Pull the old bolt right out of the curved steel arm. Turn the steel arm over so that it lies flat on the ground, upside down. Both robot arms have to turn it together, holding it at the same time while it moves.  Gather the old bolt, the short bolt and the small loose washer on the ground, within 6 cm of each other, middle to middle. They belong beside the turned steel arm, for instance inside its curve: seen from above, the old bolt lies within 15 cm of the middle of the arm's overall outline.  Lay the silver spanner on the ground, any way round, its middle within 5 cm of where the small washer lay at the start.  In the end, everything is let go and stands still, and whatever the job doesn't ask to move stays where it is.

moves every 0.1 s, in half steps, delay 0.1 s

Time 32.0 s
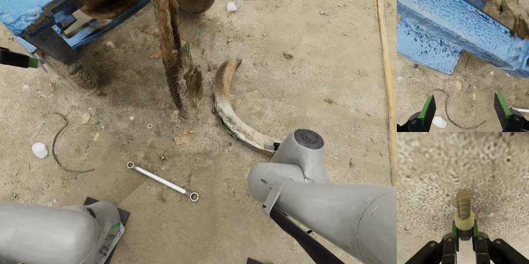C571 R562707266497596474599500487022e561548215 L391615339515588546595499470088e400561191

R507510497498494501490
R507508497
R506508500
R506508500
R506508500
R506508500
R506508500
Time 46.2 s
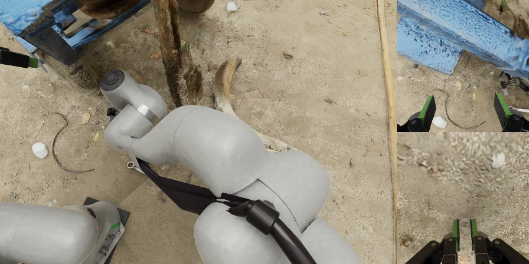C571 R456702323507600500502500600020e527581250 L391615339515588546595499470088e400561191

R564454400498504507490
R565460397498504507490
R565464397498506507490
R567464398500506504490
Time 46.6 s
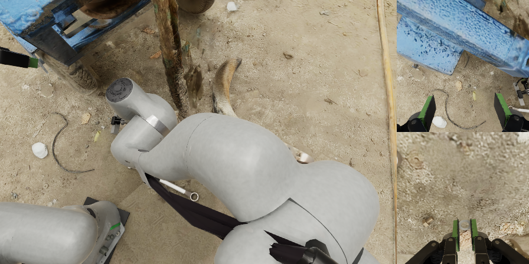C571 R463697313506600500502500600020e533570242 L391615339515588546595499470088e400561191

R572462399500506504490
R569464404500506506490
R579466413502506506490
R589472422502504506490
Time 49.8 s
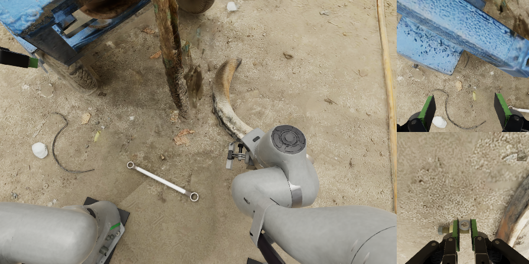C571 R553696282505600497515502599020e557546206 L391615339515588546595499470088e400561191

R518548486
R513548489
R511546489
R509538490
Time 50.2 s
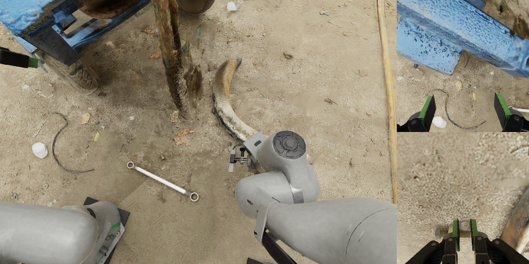C571 R554702281505600497513502599020e558547211 L391615339515588546595499470088e400561191

R510532492
R509522494504504500490
R509520494504504500490
R507520497504504500490
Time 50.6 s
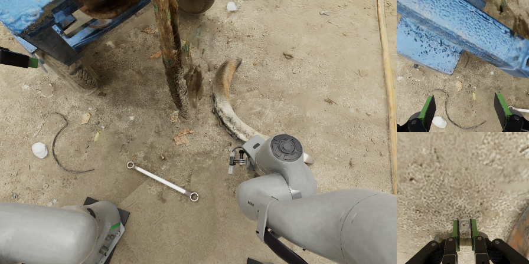C571 R554705281505600497513502599020e559548215 L391615339515588546595499470088e400561191

R507516495
R507514495
R507514497
R507510497
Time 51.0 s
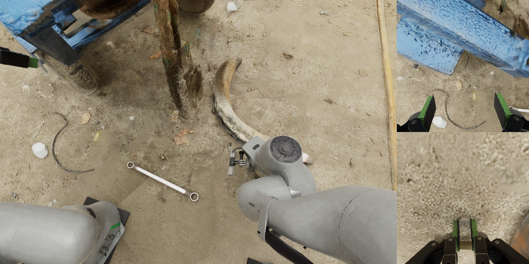C571 R555707280505600498513502599020e559549216 L391615339515588546595499470088e400561191

R506508498
R506506498
R506504498
R506504498
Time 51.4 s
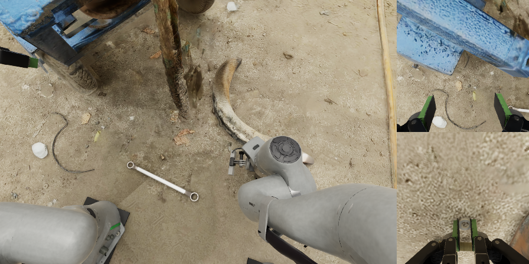C571 R555708281505600498513502599020e559549217 L391615339515588546595499470088e400561191

R505504496
R505504496
R505504496
R505504496
R505504496
R506504493
R505504491
R503502492
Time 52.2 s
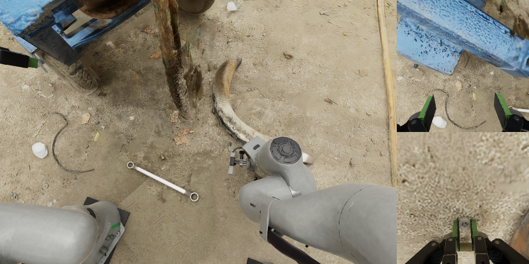C571 R555708281505600499514501599020e560549218 L391615339515588546595499470088e400561191

R502500493
R500498494
R500498494
R502498493
R500498494
R500498494
R500498494
R502498493
R500498494
R502498493
R502498493
R502498493
R500498494502500499514
R500498494502500499510
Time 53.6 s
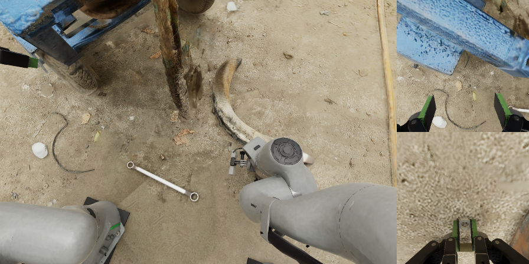C571 R555709281505600499514500599020e560549218 L391615339515588546595499470088e400561191

R502498495500500500510
R502496495
R503496497
R501496497
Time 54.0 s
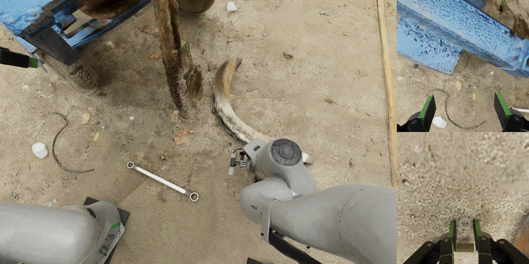C571 R555709280505600499514500599029e560549217 L391615339515588546595499470088e400561191

R501496497
R500496496
R500496496
R500496496
R500496496
R500496496
R500460496
R499424498
R483404496500500500500
R467392494503500501500
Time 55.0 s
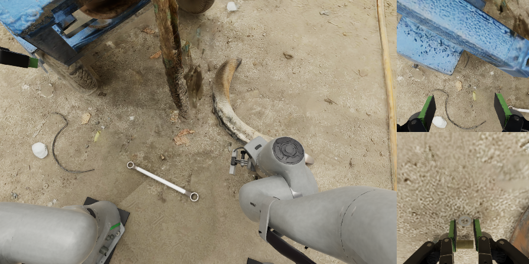C571 R555704281504600498516501599029e558548213 L391615339515588546595499470088e400561191

R440412489503502503500
R415438482501504504500
R421464480
R413484481500506504504
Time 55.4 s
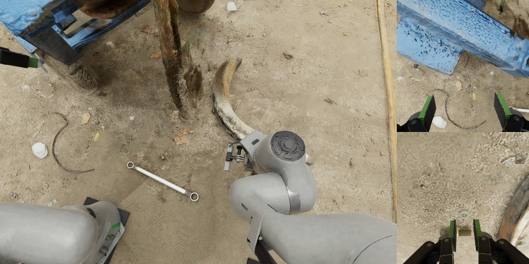C571 R545693281503600501517499599029e555545201 L391615339515588546595499470088e400561191

R409496482498510507500
R400500486499512509500
R392502487501512508500
R387504491501512508500
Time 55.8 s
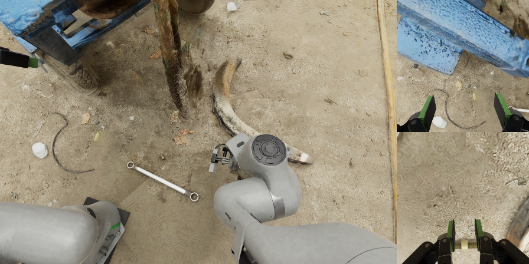C571 R535693279502600501521499598033e553545199 L391615339515588546595499470088e400561191

R384506494502512510500
R383508497500512511505
R382510499498512512505
R380512502498512512505
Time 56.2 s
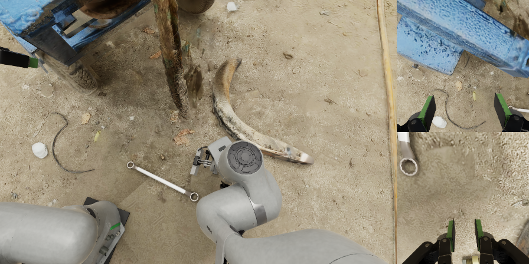C571 R521694277499600503525497597037e550545200 L391615339515588546595499470088e400561191

R379512503498512512500
R376512502498512512500
R375512500498512512500
R375512500498510512500
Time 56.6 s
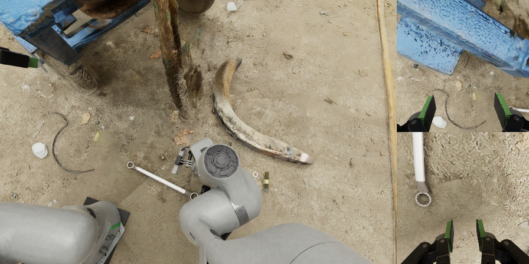C571 R506695276496600504531498595038e548546205 L391615339515588546595499470088e400561191

R378512501500510511500
R380514500499510509500
R382514499499510509506
R382514499499510509506
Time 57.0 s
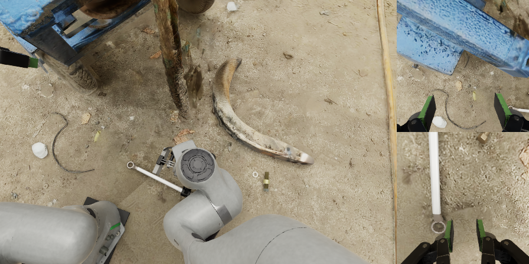C571 R489696275491599506537498593041e545548211 L391615339515588546595499470088e400561191

R389514501498508507506
R410512501498506505500
R422510503498506505500
R433508505498504505500
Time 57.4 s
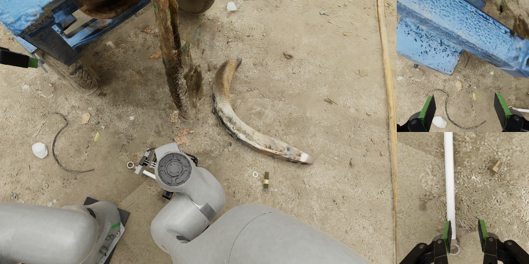C571 R478697274489599506539499592044e543550215 L391615339515588546595499470088e400561191

R440506506500504504500
R446506504
R452506504
R457506504499504503500
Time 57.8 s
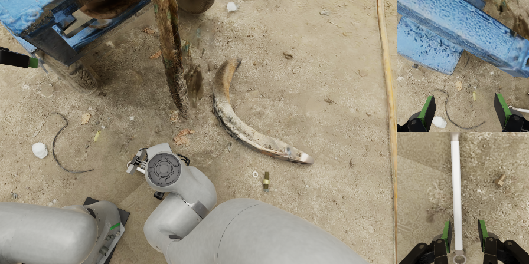C571 R472697274488599506541499591044e541551217 L391615339515588546595499470088e400561191

R459506505
R461506505
R461506505
R465506503501502502500
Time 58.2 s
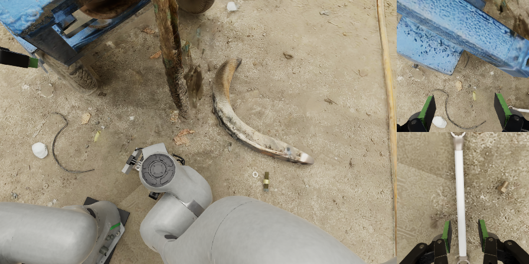C571 R469697275487599506542500591044e540552218 L391615339515588546595499470088e400561191

R471506503
R477506503
R480504504
R481504505
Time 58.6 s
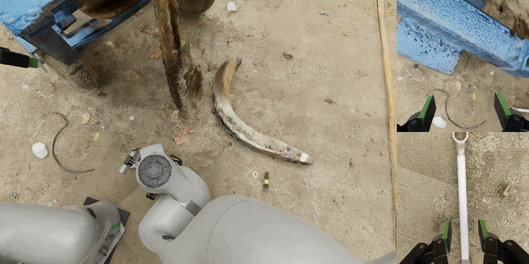C571 R468697274487599506542500591044e540552219 L391615339515588546595499470088e400561191

R481504505
R480504504
R482504503
R482504503
R482504503
R482504503
R482504503
R484504502
R488504503
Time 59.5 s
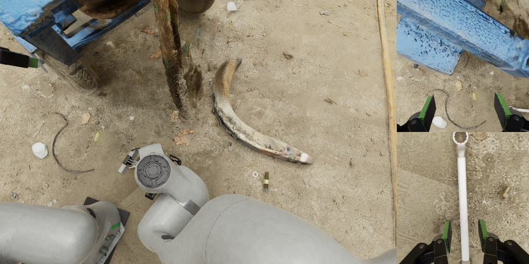C571 R466697275486599507543500590044e539553220 L391615339515588546595499470088e400561191

R493504503
hold
hold
hold
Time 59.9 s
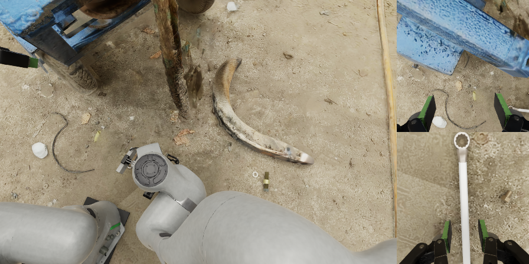C571 R465698275486599506543500590044e538553221 L391615339515588546595499470088e400561191

hold
R502498499
R502498499
R502498499
R502498499
R502498499
R502498499
R502498499
R504514499
R506526498
R505532496
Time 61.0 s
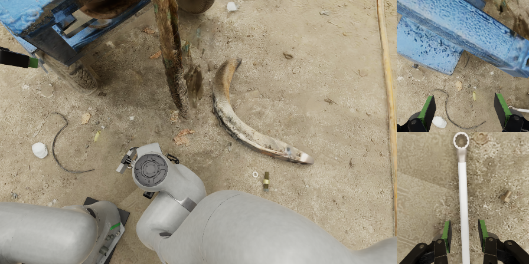C571 R466699275487599507543499590044e538554222 L391615339515588546595499470088e400561191

R504538494
R502538495
R502532495
R500526496
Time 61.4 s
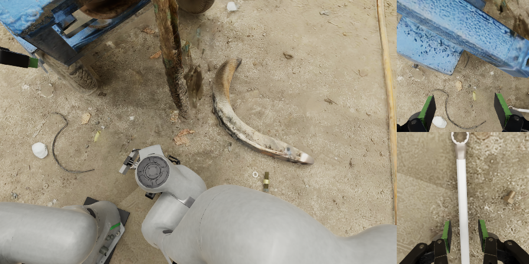C571 R466704275487599507543499590044e536556224 L391615339515588546595499470088e400561191

R499522498
R497522499
R498520501
R498518501498500501493
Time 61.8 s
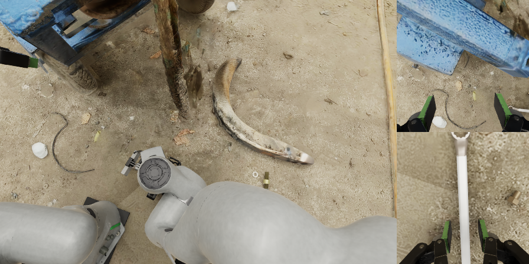C571 R466706274487599507543500590044e535557226 L391615339515588546595499470088e400561191

R496514501498500501493
R496510501498500501460
R496506501500500500463
R497506503501500502464
